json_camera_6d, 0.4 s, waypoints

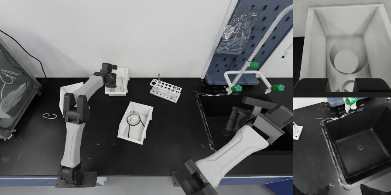R 393 136 612, 24 -8 97, 94 26 -22, 62. L -242 -75 1020, 7 -2 100, 100 7 -7, 9. Camera 812, 0 -62 -78
{"right": {"position": [0.393, 0.136, 0.612], "rotation": [0.234, -0.963, -0.137, 0.941, 0.260, -0.216], "gripper": 0.062}, "left": {"position": [-0.242, -0.075, 1.020], "rotation": [0.066, -0.997, -0.029, 0.996, 0.068, -0.065], "gripper": 0.009}}

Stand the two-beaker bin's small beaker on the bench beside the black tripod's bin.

{"right": {"position": [0.393, 0.136, 0.612], "rotation": [0.235, -0.962, -0.136, 0.941, 0.260, -0.216], "gripper": 0.062}, "left": {"position": [-0.242, -0.085, 1.005], "rotation": [0.064, -0.998, -0.026, 0.996, 0.066, -0.067], "gripper": 0.000}}
